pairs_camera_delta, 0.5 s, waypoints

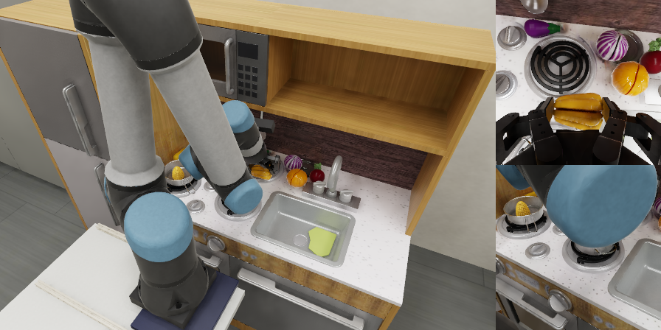R 40 10 979, 24 41 88, 92 18 -34, 60. Camera 715, 0 -76 -64

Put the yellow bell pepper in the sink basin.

position x=+102 y=+96 z=-68 rotation rx=-12.1 ry=+0.8 rz=+7.5 grip=-40
